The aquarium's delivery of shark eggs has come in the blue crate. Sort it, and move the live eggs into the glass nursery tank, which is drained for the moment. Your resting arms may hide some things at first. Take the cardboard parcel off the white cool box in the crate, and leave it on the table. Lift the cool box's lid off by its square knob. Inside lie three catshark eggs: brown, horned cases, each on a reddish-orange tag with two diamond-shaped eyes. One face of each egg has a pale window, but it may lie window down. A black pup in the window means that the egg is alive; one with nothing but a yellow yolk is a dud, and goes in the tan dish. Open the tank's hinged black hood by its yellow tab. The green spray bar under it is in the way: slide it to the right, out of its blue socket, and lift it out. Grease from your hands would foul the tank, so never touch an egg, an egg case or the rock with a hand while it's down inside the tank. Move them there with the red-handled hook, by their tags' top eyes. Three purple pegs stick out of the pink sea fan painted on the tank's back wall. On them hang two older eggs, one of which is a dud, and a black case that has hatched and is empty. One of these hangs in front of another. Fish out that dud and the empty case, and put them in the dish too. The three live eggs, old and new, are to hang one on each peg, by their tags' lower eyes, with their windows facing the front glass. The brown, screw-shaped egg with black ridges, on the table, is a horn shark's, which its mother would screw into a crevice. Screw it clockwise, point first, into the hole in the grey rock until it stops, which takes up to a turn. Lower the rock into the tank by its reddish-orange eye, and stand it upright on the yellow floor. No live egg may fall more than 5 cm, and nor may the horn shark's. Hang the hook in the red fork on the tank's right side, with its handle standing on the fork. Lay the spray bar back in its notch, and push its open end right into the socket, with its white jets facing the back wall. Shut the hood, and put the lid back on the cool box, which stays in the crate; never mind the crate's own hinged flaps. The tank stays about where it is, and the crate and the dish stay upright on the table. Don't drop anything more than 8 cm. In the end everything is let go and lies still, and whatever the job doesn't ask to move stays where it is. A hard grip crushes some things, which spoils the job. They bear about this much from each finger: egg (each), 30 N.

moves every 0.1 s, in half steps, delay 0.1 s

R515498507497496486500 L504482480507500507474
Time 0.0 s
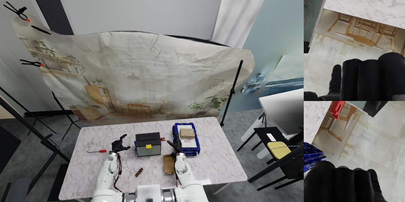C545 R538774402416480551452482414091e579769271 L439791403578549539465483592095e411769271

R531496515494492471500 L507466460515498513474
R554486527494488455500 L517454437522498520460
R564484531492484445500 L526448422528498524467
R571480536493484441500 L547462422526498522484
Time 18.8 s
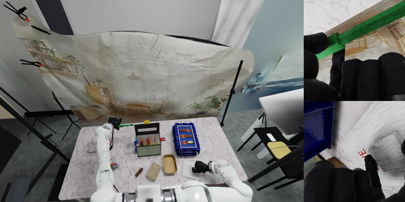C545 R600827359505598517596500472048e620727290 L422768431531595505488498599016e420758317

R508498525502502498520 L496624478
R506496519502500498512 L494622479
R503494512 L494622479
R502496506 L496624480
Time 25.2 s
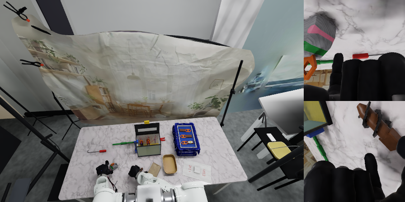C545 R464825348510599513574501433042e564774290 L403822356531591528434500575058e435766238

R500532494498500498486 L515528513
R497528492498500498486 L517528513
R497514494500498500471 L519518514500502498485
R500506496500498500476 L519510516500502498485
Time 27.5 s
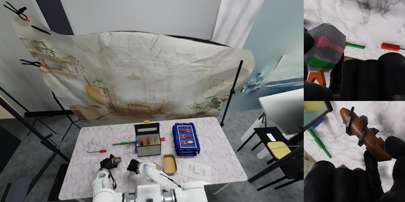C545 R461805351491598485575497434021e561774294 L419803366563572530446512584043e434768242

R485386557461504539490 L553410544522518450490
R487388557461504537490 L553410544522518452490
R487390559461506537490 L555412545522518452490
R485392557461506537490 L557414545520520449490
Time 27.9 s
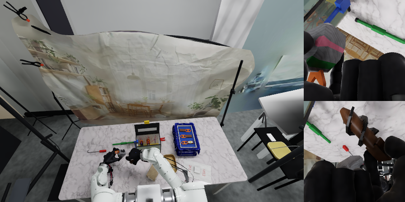C545 R457783359466583456576497435021e553773301 L432785374588538528464516592043e433771250

R487394555459506537490 L553426538518516455490
R488394553459504537490 L545436534515514463490
R486396553459504537490 L534452525512510473490
R484396551459504537490 L522464520510506481490
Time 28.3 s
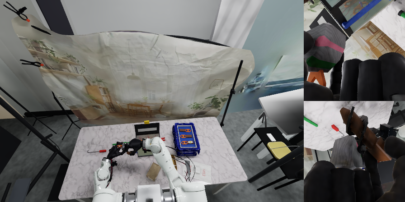C545 R453761368446554435576496435021e544770311 L442772381598506519480513597043e434774258

R484396549459504537490 L511478511505502488490
R484394549457504537490 L504490504
R486402545457504537490 L500494502
R486410543459502537490 L498496500
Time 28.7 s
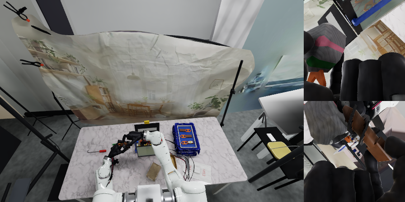C545 R449740377436515425576496435021e537765318 L445769382599499517483512598043e435774261

R492462527474502522490e497490514 L498494500
R499508514491502507490e518502505 L498494502
R502522504 L498496502
R500506502
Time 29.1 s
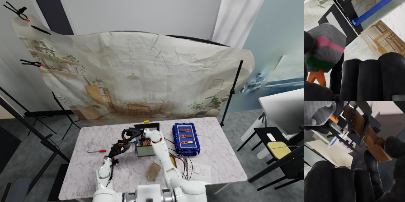C545 R448734381435495424576496435021e535763321 L445768382599499517483512598043e435774261

hold
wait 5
R504502504508502505490
R505504510513502509490
R505510514513500511490
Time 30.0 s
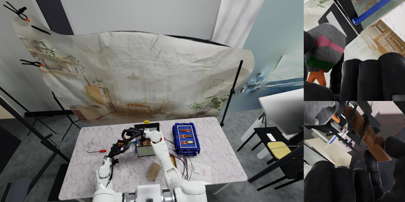C545 R448734382435497424576500435021e535763321 L445768382599499517483512598043e435774261

R503508512507500507490
R503506510507502507490e515498511
R505504512513502511490e517496513
R503512510513500509490
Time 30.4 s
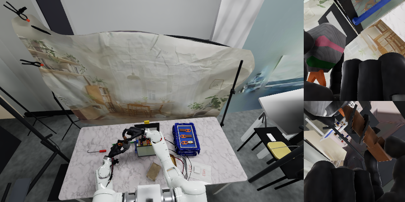C545 R449735384434498425575511434021e536762322 L445768382599499517483512598043e435774261

R502514506508500505490
R502516504
R502514502
R500514500
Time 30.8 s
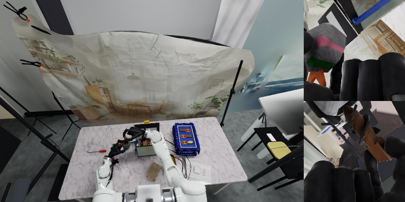C545 R449738385434500425574517435021e537762323 L445768382599499517483512598043e435774261

R500514500
R504510496
R508506495
R502504498495498494490
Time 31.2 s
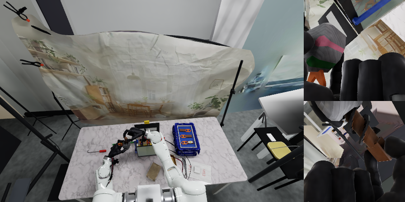C545 R450739385434500425574517435021e538762323 L445768382599499517483512598043e435774261

R494506505489498485490
R494504505491498487490e511494513
R494502505493500489490e511494513
R491506507491500487490
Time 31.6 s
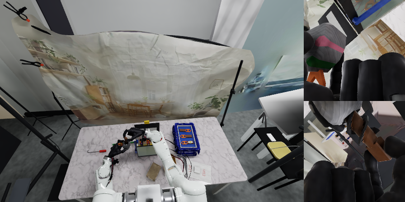C545 R449740385435500424576507435021e539761324 L445768382598499517483512598043e435774261

R491506507491498487490
R492504501497498494490
R494504496
R496508496
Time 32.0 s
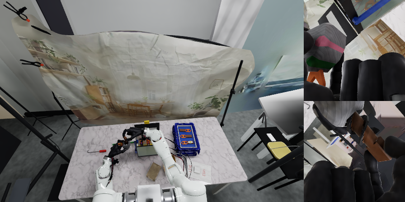C545 R448741386435500424576500435021e539760326 L444768383598499517483512598043e435774261

R500510498
R500508500
R500506500
hold
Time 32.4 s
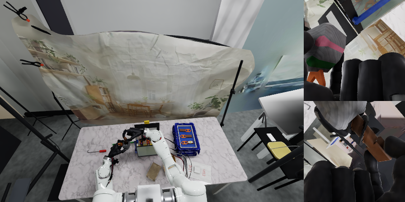C545 R448742386435501424576500435021e539761325 L444768383598499517483512598043e436774261

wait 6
R498500500500516498490 L500500498500484502490
R498502500500532496490 L500498496500468502490
R501500492502536498490 L507498491498464502490
R501500490502536498490 L507498491498464502490
